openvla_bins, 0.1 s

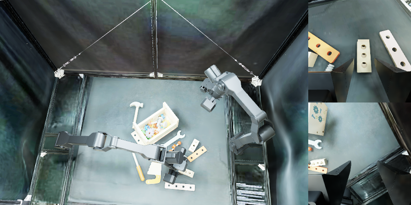R 293 -22 1277, -5 26 96, 62 -75 23, 53. L 144 346 1310, 61 51 61, -38 86 -34, 41. Camera 1373, -3 -38 -92

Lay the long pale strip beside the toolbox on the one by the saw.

128 128 128 128 128 128 157 127 127 124 128 128 128 133
